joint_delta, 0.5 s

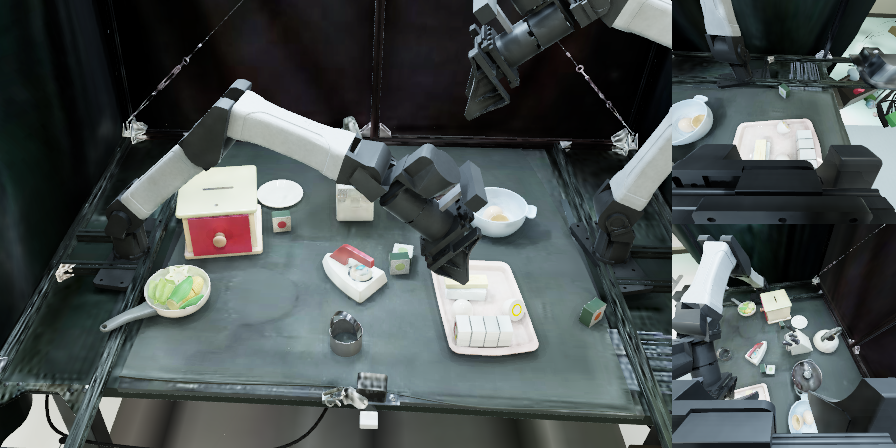R joints -20 70 89 -60 0 1, 46 -165 313, 11 74 -66, 99 -16 -1, 74. L joints -7 135 120 -25 -11 -10, -146 -141 108, -3 -77 -64, -100 3 2, 44. Camera -941 51 846, 78 1 -63, 1 -100 0

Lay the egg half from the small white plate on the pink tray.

done
